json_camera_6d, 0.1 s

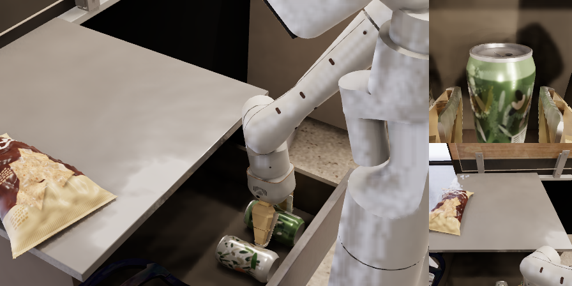R 125 179 1371, 10 81 57, 54 -53 65, 96. Camera 777, 0 -78 -63
{"arm": {"position": [0.125, 0.179, 1.371], "rotation": [-0.834, -0.240, 0.496, 0.541, -0.528, 0.655], "gripper": 0.096}}

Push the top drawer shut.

{"arm": {"position": [0.126, 0.172, 1.365], "rotation": [-0.834, -0.238, 0.498, 0.541, -0.528, 0.654], "gripper": 0.097}}
